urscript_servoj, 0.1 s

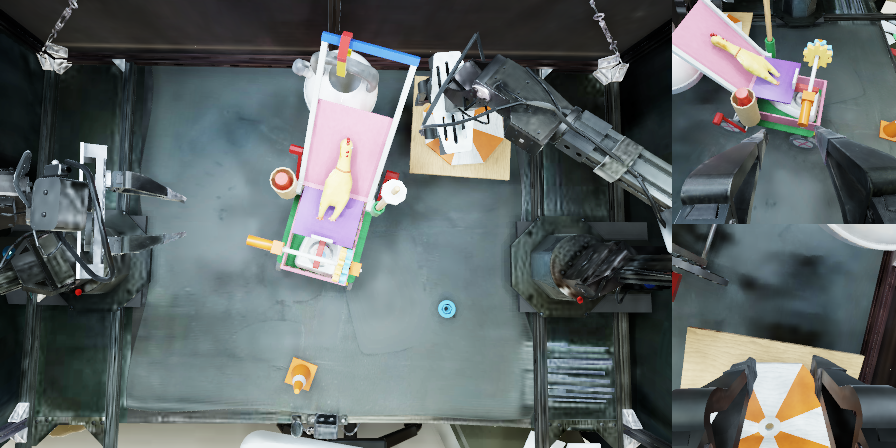R joints -42 1 13 1 64 130, 259 -157 157, 13 15 -98, 98 15 15, 39. L joints 32 -49 36 -34 51 38, 60 199 334, 1 -87 -50, -100 -1 0, 36. Camera 11 3 855, 8 -1 -100, 1 -100 2
servoj([-0.7263, 0.0208, 0.2183, 0.0144, 1.1139, 2.2680]) # right
rq_move(91) # right
servoj([0.5541, -0.8519, 0.6287, -0.5865, 0.8936, 0.6670]) # left
rq_move(103) # left

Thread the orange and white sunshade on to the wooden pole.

servoj([-0.7547, 0.1832, 0.0581, 0.0236, 1.3090, 2.4644]) # right
rq_move(87) # right
rq_move(102) # left
